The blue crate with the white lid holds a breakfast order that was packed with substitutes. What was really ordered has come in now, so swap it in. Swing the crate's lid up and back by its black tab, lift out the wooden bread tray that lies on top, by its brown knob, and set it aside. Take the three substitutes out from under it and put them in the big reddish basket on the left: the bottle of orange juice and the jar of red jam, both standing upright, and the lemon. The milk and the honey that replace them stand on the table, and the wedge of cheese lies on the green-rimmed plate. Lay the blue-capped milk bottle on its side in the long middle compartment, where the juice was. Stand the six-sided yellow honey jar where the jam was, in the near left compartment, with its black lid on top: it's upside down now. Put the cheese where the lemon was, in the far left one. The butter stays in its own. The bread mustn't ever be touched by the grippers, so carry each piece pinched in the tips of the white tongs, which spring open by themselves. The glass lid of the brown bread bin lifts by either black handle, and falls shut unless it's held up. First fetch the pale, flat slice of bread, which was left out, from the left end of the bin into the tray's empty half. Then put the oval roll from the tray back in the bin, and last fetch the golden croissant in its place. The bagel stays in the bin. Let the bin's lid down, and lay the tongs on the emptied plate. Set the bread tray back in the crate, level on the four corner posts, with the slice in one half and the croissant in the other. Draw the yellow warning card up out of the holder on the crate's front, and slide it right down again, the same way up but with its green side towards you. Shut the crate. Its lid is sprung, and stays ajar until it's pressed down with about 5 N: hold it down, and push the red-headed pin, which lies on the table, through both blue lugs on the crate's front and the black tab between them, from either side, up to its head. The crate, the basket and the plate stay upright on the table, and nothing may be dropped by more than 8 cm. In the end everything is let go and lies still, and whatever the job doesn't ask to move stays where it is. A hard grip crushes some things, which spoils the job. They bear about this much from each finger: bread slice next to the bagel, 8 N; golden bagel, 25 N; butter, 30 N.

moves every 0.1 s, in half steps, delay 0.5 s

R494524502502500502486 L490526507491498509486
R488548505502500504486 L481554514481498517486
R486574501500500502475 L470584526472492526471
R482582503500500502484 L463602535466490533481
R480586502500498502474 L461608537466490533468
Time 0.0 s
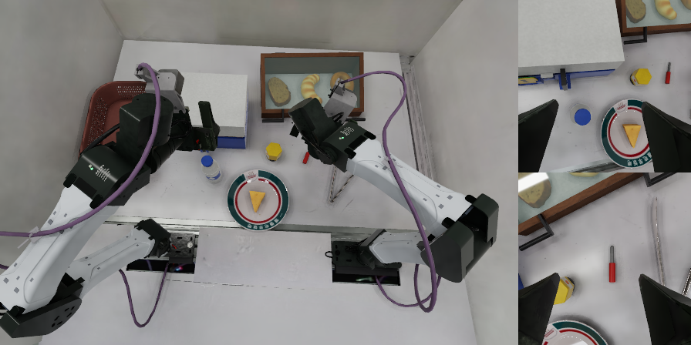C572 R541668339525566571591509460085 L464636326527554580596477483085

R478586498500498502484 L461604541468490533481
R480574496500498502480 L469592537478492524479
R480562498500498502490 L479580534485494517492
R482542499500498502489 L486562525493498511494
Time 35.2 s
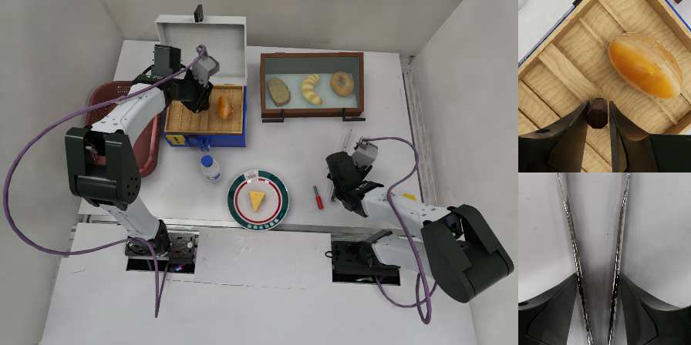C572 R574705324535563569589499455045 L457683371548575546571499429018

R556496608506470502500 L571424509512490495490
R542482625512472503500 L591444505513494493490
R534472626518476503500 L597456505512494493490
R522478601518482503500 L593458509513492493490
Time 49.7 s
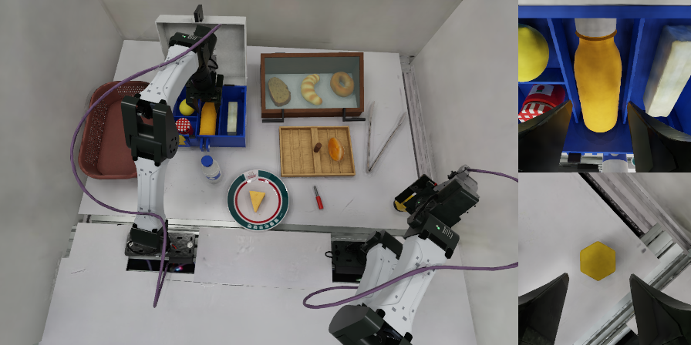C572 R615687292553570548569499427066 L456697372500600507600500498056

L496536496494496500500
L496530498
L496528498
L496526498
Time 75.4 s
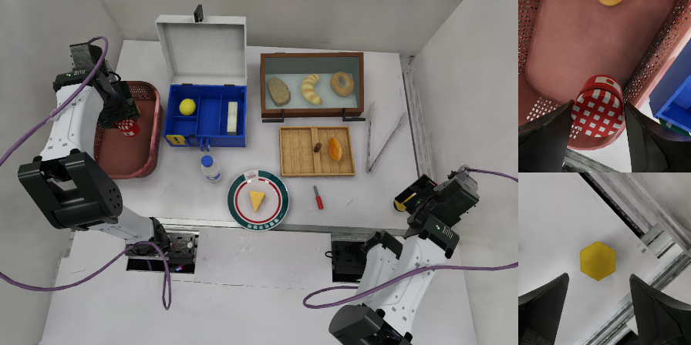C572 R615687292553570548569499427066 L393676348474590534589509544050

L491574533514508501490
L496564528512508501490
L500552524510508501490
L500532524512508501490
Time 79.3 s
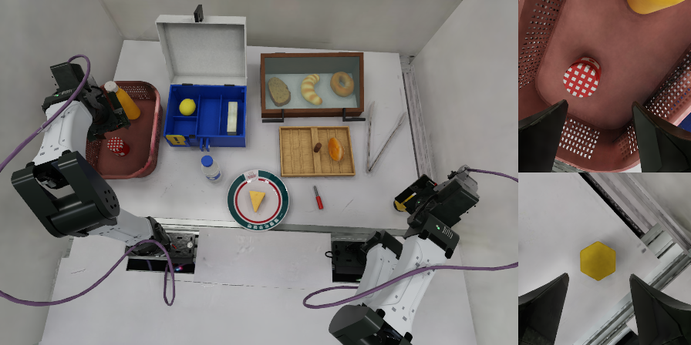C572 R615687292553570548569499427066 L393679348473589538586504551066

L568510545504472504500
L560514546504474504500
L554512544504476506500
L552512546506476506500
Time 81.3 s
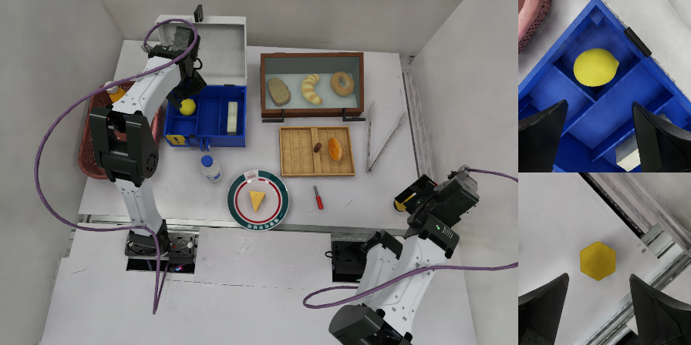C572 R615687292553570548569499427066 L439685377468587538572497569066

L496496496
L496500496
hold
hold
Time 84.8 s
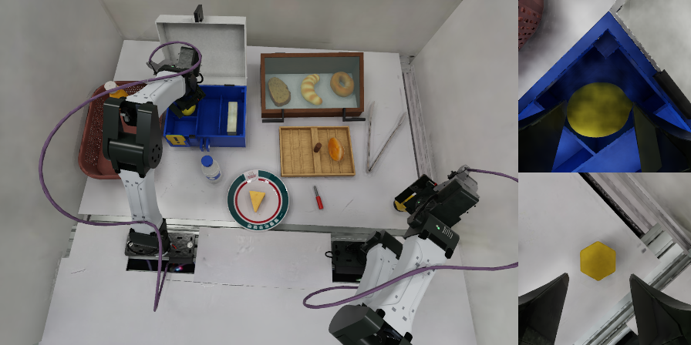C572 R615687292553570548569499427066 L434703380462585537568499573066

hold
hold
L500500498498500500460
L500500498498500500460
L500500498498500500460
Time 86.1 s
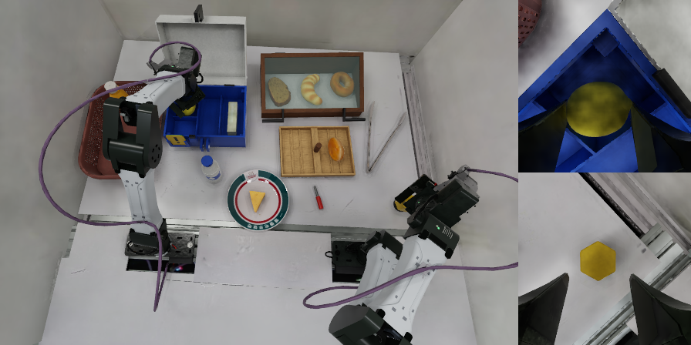C572 R615687292553570548569499427066 L435703380462585537569499573060

L501342482502516496490
L478342472510536493490
L453352458513554491490
L424390428507562491490
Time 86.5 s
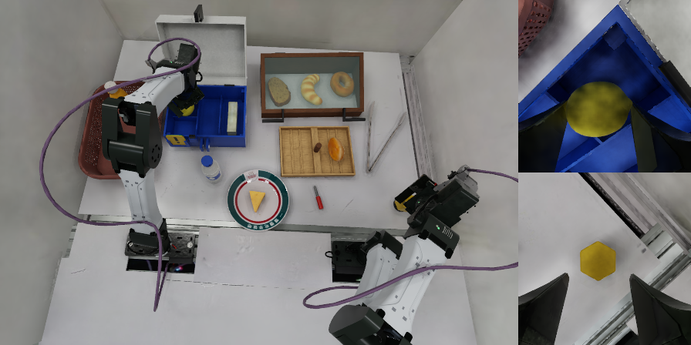C572 R615687292553570548569499427066 L434698377461587529569506573060

L409426415504564494490
L411464415502562496490
L419486414502564498490
L423498414504562498490
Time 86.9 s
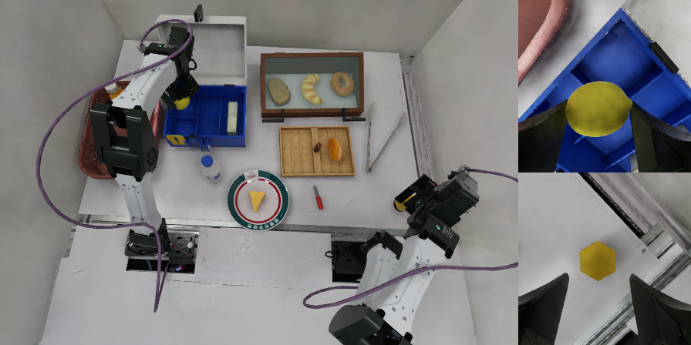C572 R615687292553570548569499427066 L431682374467589533576504565060

L421500414506562498490
L418500420510560499490
L416502424512558501490
L419516440514548503490
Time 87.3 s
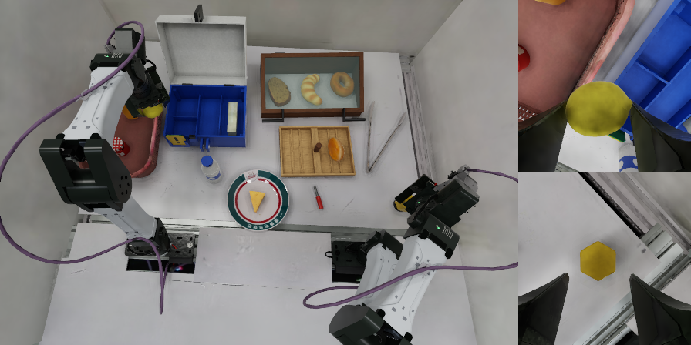C572 R615687292553570548569499427066 L414676356479592534588503547060

L422530456517540507490
L442550480519528507490
L456564499519520509490
L477568516519514507490
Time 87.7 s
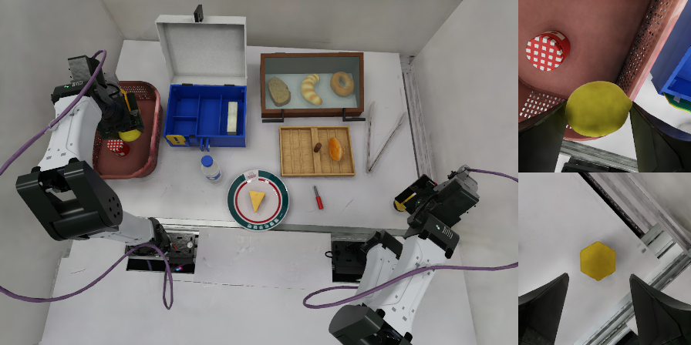C572 R615687292553570548569499427066 L396680337490594533596501526060

L486570525517510507490
L494566525514506503490
L498558520510504501490
L499540518510504501490
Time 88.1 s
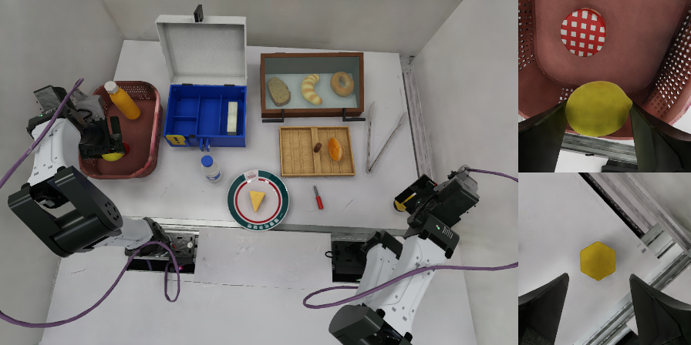C572 R615687292553570548569499427066 L388688328493594533598501519060

L500528520512504501490
L503520516510504501490
L505516512508504499490
L505510512508504499490
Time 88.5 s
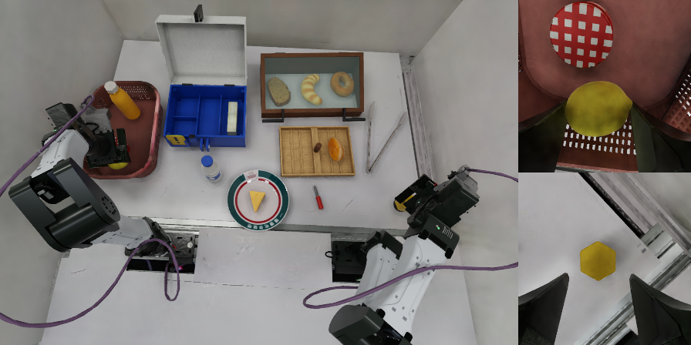C572 R615687292553570548569499427066 L387700327494594533598501517060

L505506514508504499490
L505502514508504499490
L505502514508504499490
L505502514508504499490
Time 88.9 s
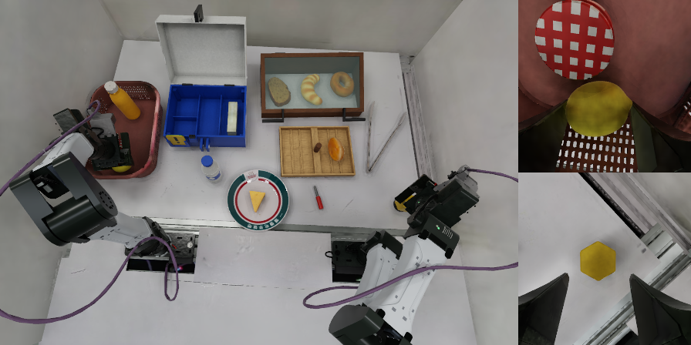C572 R615687292553570548569499427066 L387704326494594533599501517060

L505502514508504499490
L505500512508504499490
L505500510506504500490
L503498508
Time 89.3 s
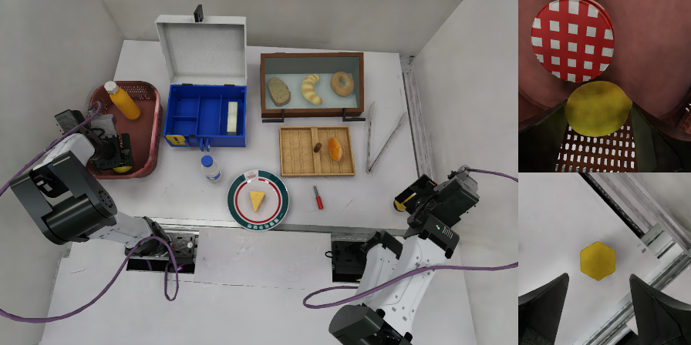C572 R615687292553570548569499427066 L387705327494594533599501517060

L502498506
L500498506
L500498506
L500498504
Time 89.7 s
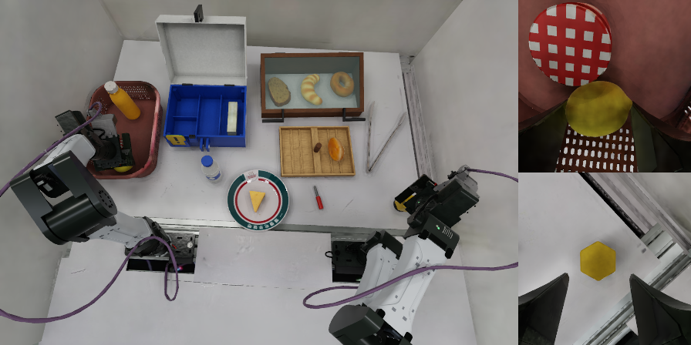C572 R615687292553570548569499427066 L388705327494593535599500517060

L500498504
L500498504
L500498504
L500498504
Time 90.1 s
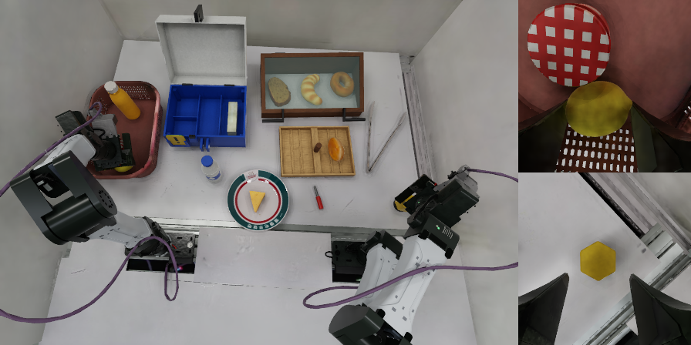C572 R615687292553570548569499427066 L388705327494593535599500516060

L500498504
L500498504
L500498504502500500514
L500498504502500500508
L500498504502500500508
L500498494
L499500488492496501500
L499500486492496501500
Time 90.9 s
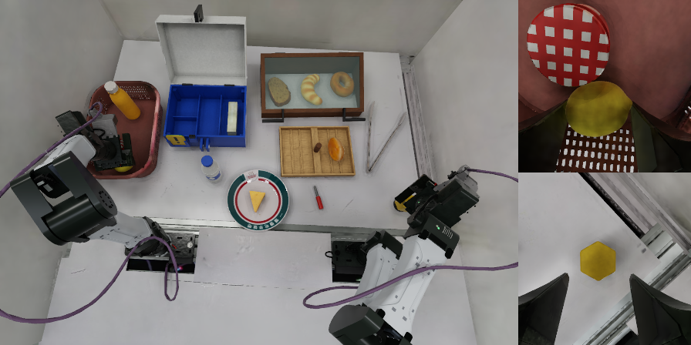C572 R615687292553570548569499427066 L388705327494593536599500516060

L499500486492496501500
L512470469486498495500
L526440452477500490500
L530390468489510489500
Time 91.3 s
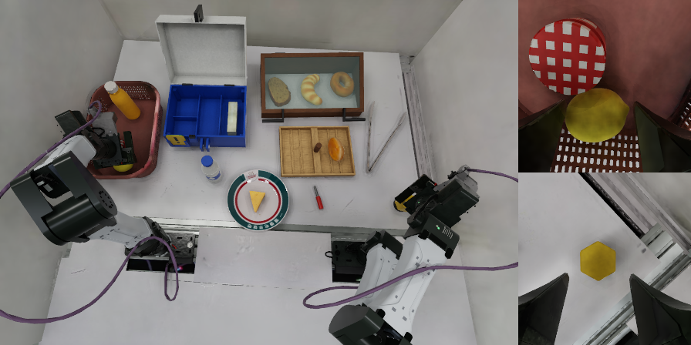C572 R615687292553570548569499427066 L388705330495592540599499514068

L525350492505520492500
L533358508523534490500
L547384508535548485500
L560426495535552481500
L564448491533554479500
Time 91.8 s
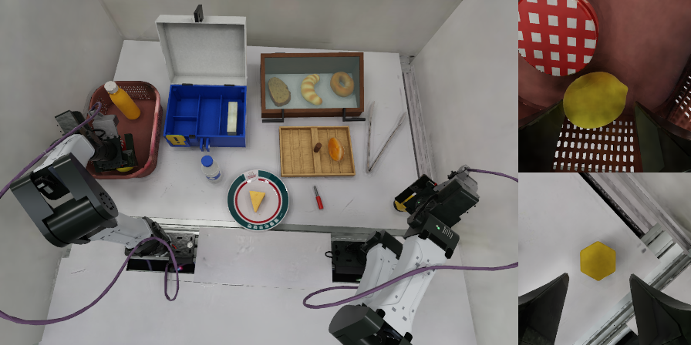C572 R615687292553570548569499427066 L391697325499594533599496514068

L566454493535554481500
L567460491535554479500
L571464486535554479500
L573468484534554477500
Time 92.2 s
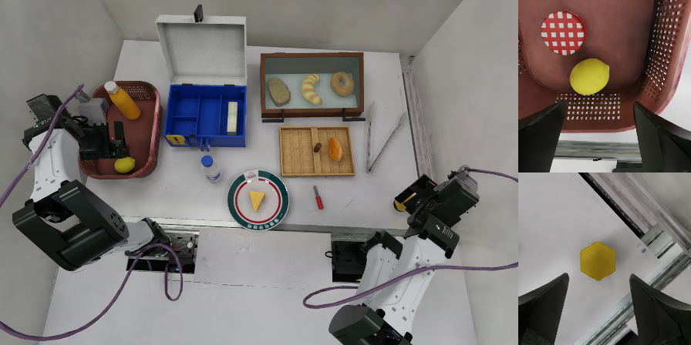C572 R615687292553570548569499427066 L395680327509588547600492495068

L577472482534554477500
L581472482534554477500
L585476481536552477500
L587476483536550477500
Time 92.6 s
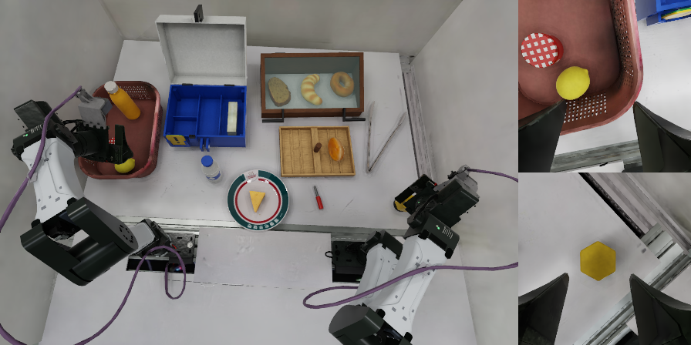C572 R615687292553570548569499427066 L402673326526579555595489470068

L591484483536548477500
L593488483536546477500
L601496482536544477500
L605502484534542477500
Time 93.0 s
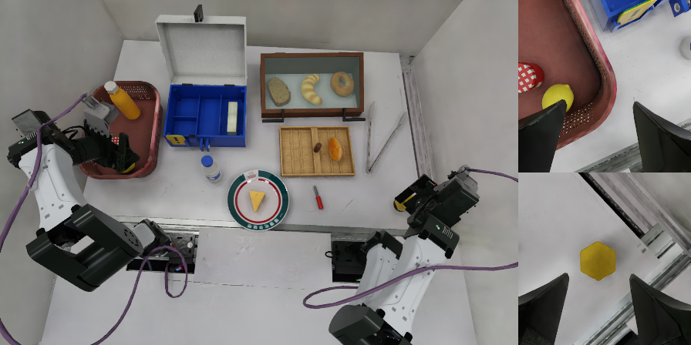C572 R615687292553570548569499427066 L411671323545569557584489447068

L609504486532542477500
L605504488532538477500
L599504488530536478500
L593506489528534478500
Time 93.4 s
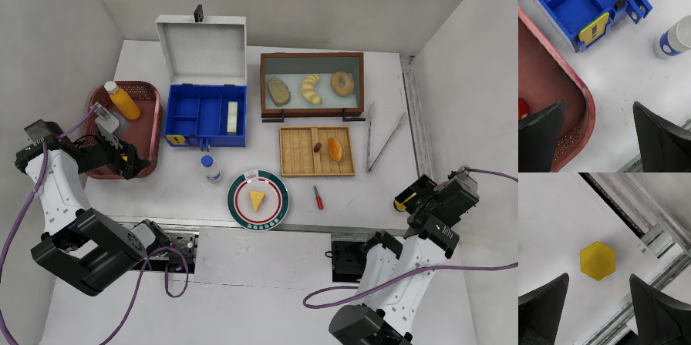C572 R615687292553570548569499427066 L420671321558559556573493432068

L579502490525528480500
L567500491521524480500
L552496494515516483500
L542494495509512483500
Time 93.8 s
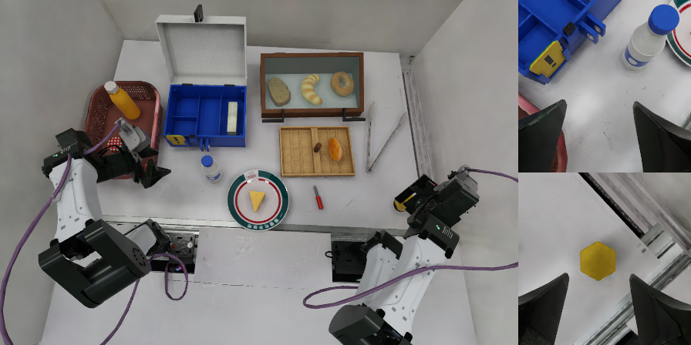C572 R615687292553570548569499427066 L435675317573548548557495418068

L534494493505510486500
L527494492501508486500
L521492492499506486500
L517492493499504486500
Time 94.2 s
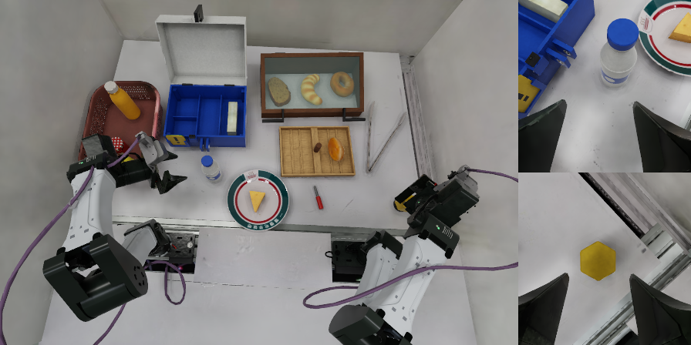C572 R615687292553570548569499427066 L446678314581541541544502410068

L515492493499502486500
L515492493499502486500
L516492495499502486500
L516490495499502486500
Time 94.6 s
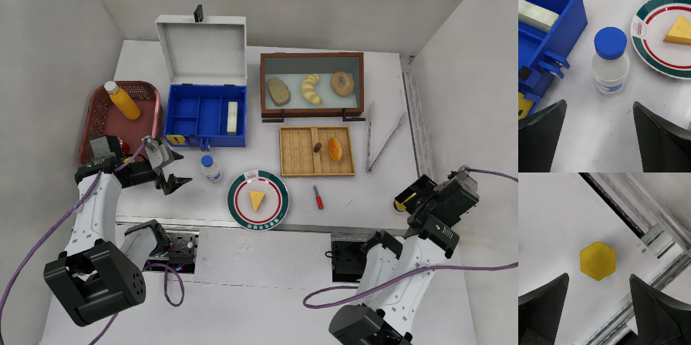C572 R615687292553570548569499427066 L448678314583540539542503409068

L514492495499502488500
L510494497497502492500
L506496498
hold
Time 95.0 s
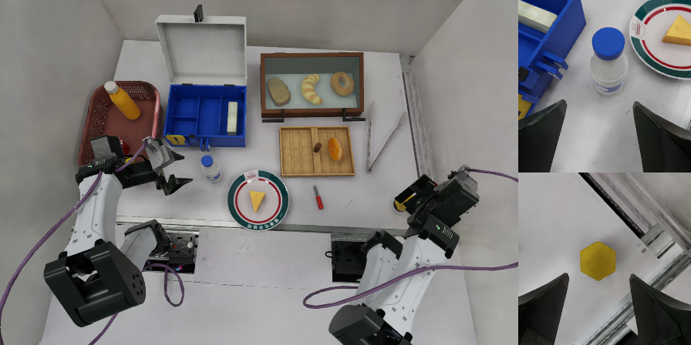C572 R615687292553570548569499427066 L448678314584538539542503409068

hold
hold
hold
L505514534508494501500
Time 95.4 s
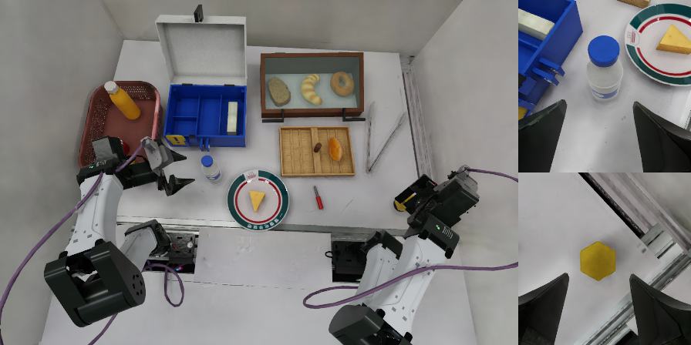C572 R615687292553570548569499427066 L450677313585535538541500409068

L511526565514488503500
L527542562514488503500
L529544558514488505500
L526536550512488505500
L524530546510488505500
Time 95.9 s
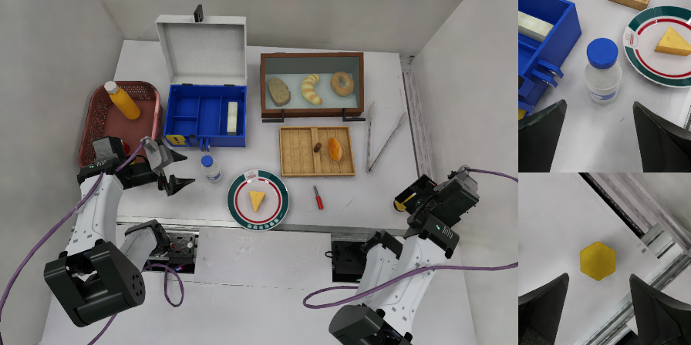C572 R615687292553570548569499427066 L451678314586534538541500409068

L519524541508488505500
L517520537507488508500
L511514533507488508500
L508510531507488508500
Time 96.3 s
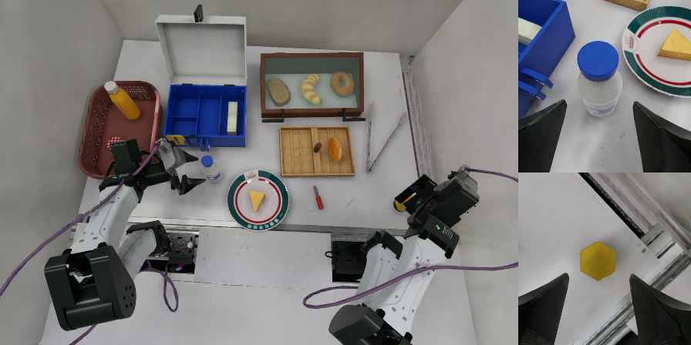C572 R615687292553570548569499427066 L459687316588532536538499408068

L504510530507488508500
L502512526507488508500
L500512522505490508500
L498512520505490508500
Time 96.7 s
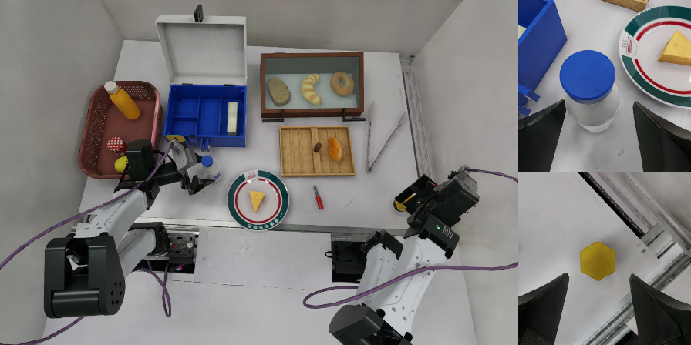C572 R615687292553570548569499427066 L463690317588532534537497407068

L496510520505490508500
L491508519504490506500
L489508519506490506500
L489506517506490506500
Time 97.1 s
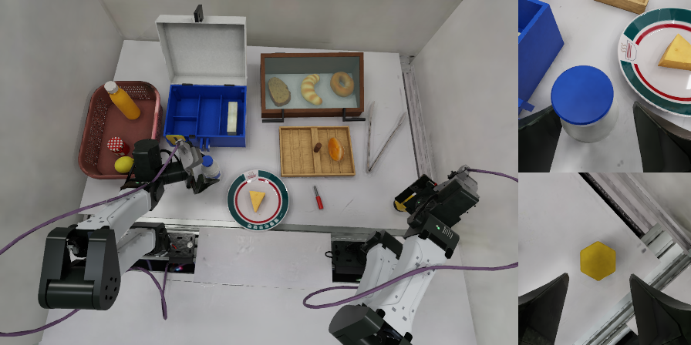C572 R615687292553570548569499427066 L466691317588533534537497407068

L489506517506490506500
L489504517505490508500
L489504517504492506500
L491502515504494506500
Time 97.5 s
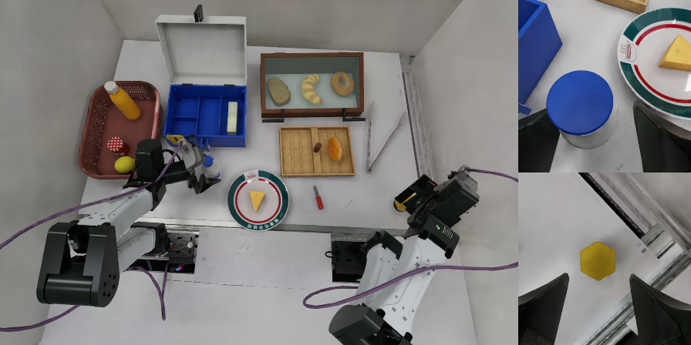C572 R615687292553570548569499427066 L467692318588533534537496407068

L495500510504496504500
L496498506
L498498504
L500496502
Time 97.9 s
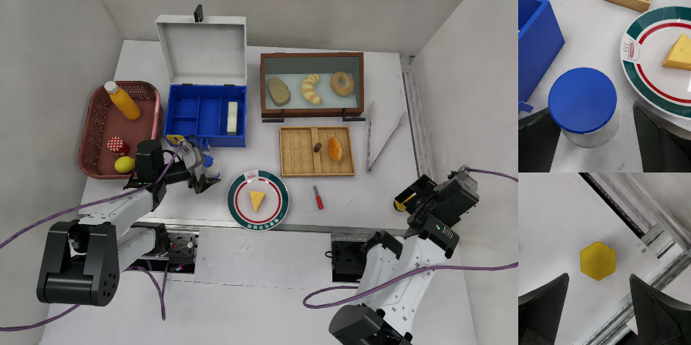C572 R615687292553570548569499427066 L466693318587534536539498408068

L500496502
L502496500
L502496500
hold
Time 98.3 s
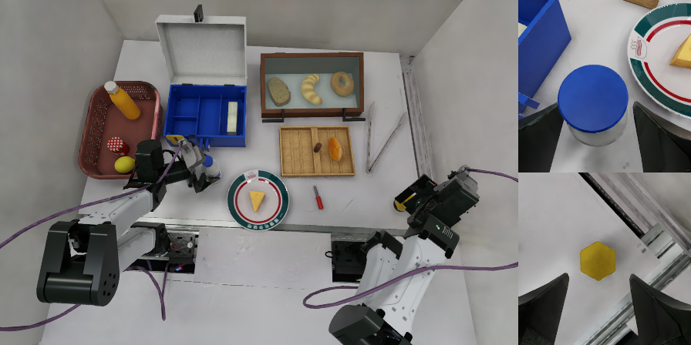C572 R615687292553570548569499427066 L465693319585536538541499409068

hold
hold
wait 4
L500500500500502500460
L500500500500502500460
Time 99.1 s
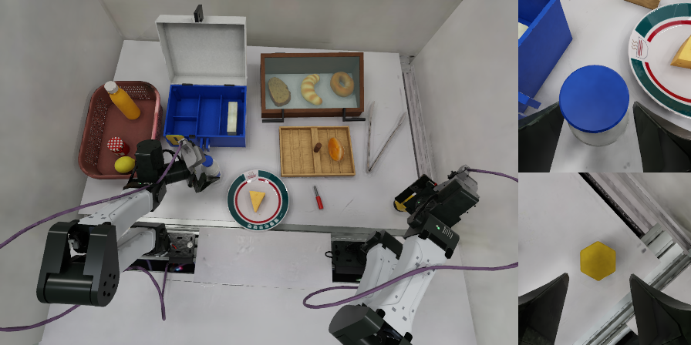C572 R615687292553570548569499427066 L465693320585535539541500409068

L500500500500502500460
L500500500500502500460
L500500500500502500460
L500500500500502500460
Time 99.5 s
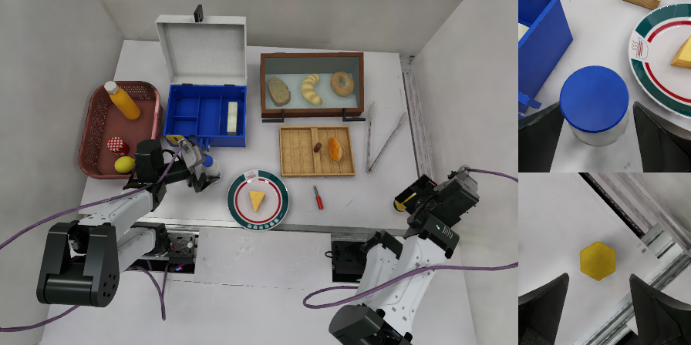C572 R615687292553570548569499427066 L465693320585535539541500409057

L496488480482498501490
L493476458466496503490
L488438471462486507490
L483404491469476512490
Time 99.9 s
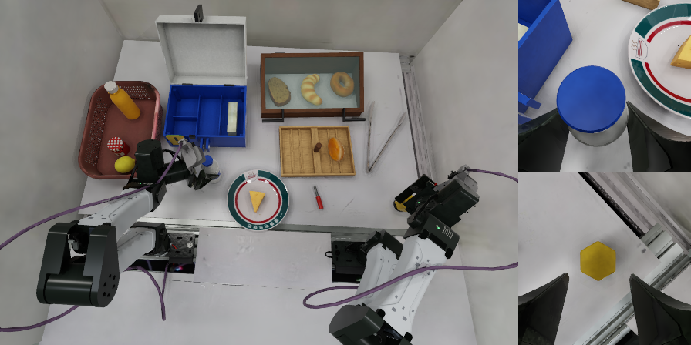C572 R615687292553570548569499427066 L465693320585535538541500409052

L482398523471466518490
L479408538470456522490
L481438536462454523490
L479454536460450523490
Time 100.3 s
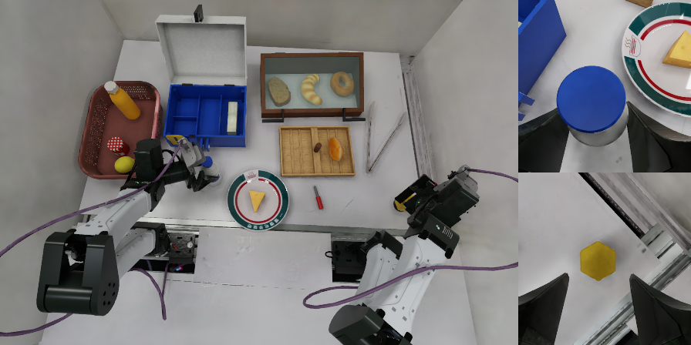C572 R615687292553570548569499427066 L465690316585540536542493409052

L477460538460450521490
L477458540464450521490
L479458544465450521490
L479458544467450521490
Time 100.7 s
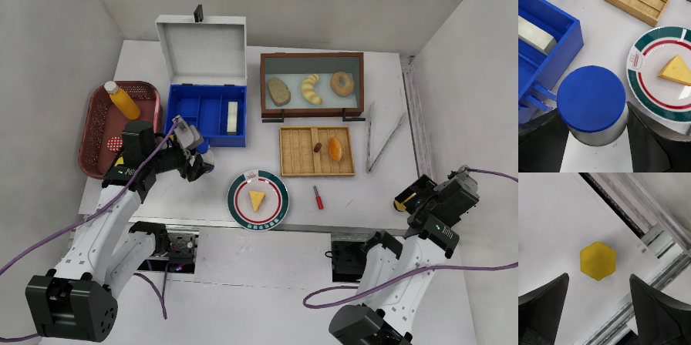C572 R615687292553570548569499427066 L463672322573553544556490418052

L479464546467450521490
L478470548468450523490
L478476550468450523490
L478482550468450523490
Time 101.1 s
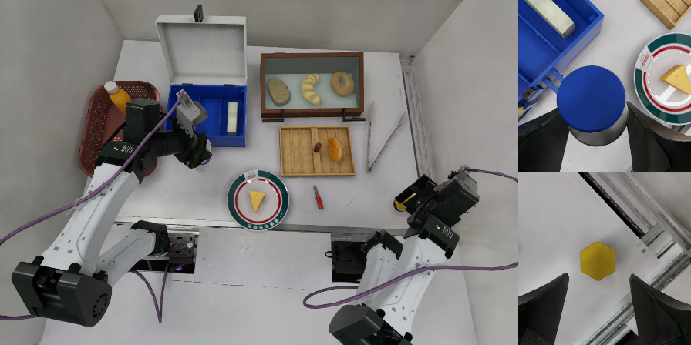C572 R615687292553570548569499427066 L461666328557569545572485432052

L476488548470450522490
L473490546468450523490
L473494544468450525490
L473496542466450525490
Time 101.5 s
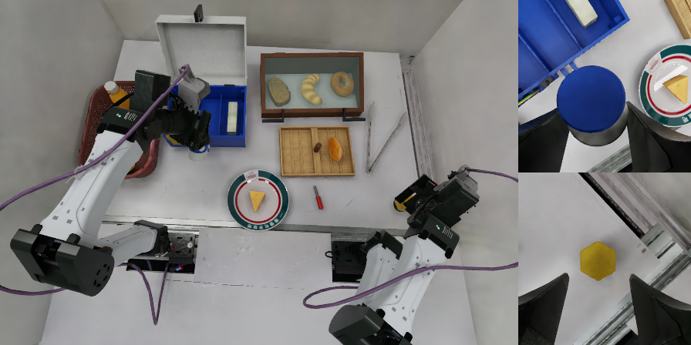C572 R615687292553570548569499427066 L460662336540582541584484449052

L471498540466450527490
L471500534464450529490
L474508550470452526490
L477518564474454524490
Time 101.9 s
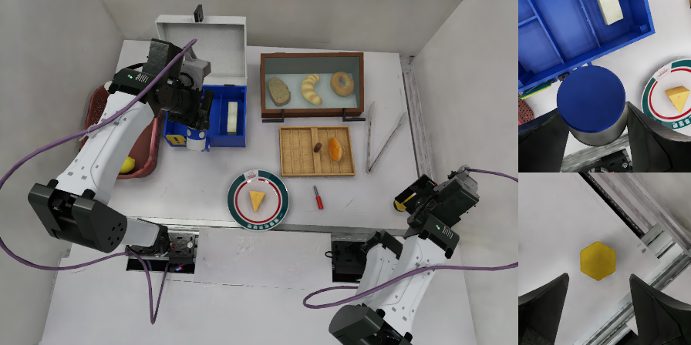C572 R615687292553570548569499427066 L458662346524591533594487468052

L481540570485464517490
L487556569495474512490
L485556541497482508490
L485542533502486506490
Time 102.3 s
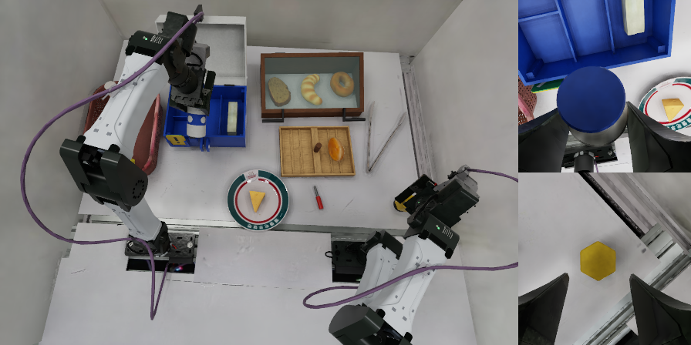C572 R615687292553570548569499427066 L457662355511597523599492485052

L484522529508486503490
L482516521506486506490
L479518510502486506490
L478518504498488506490
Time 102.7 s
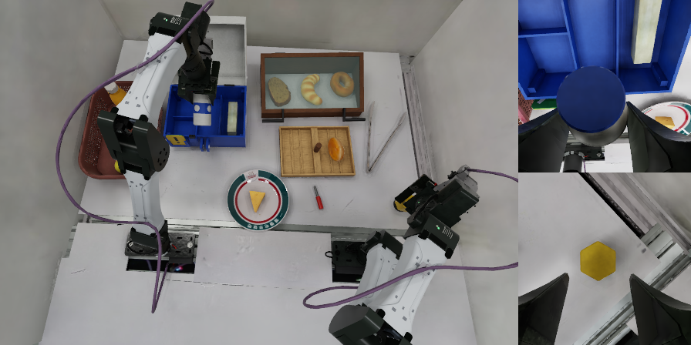C572 R615687292553570548569499427066 L458673365504599515600497494052

L478516502498488506490
L478510502498488506490
L478508502500488506490
L480508502498488506490
